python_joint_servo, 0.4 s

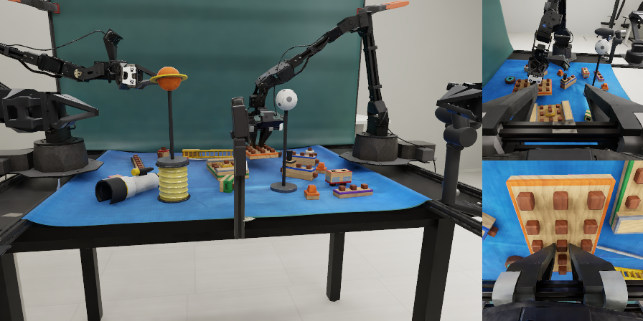R joints -10 12 23 -18 53 -95, 118 -110 72, 26 1 -97, -11 99 -2, 13. L joints 0 -53 71 -2 -15 -1, -1 185 287, 0 -100 -5, -100 -1 4, 56. Camera -979 107 274, 96 -14 -22, -15 -99 0
right.servo_j([-0.173, 0.214, 0.401, -0.322, 0.930, -1.663])
right.gripper.move(0.013)
left.servo_j([-0.009, -0.928, 1.245, -0.040, -0.268, -0.011])
left.gripper.move(0.056)

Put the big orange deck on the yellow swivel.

right.servo_j([-0.052, 0.310, 0.102, -0.285, 1.119, -1.645])
right.gripper.move(0.000)
